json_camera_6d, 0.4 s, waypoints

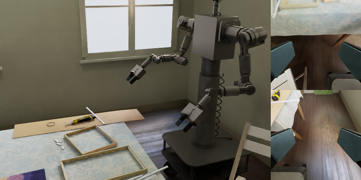R -49 -78 2342, -69 73 -1, -34 -32 88, 82. L 281 223 1670, -68 74 -1, -33 -29 90, 82. Base. Camera 864, 0 -94 -34
{"right": {"position": [-0.049, -0.078, 2.342], "rotation": [-0.641, -0.609, -0.467, -0.343, -0.317, 0.884], "gripper": 0.082}, "left": {"position": [0.281, 0.223, 1.670], "rotation": [-0.658, -0.610, -0.442, -0.332, -0.292, 0.897], "gripper": 0.082}, "base": [0.000, 0.000, 0.000]}

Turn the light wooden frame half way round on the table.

{"right": {"position": [-0.049, -0.078, 2.342], "rotation": [-0.642, -0.608, -0.467, -0.343, -0.318, 0.884], "gripper": 0.082}, "left": {"position": [0.281, 0.223, 1.670], "rotation": [-0.658, -0.610, -0.441, -0.332, -0.291, 0.897], "gripper": 0.082}, "base": [0.019, -0.005, 0.000]}
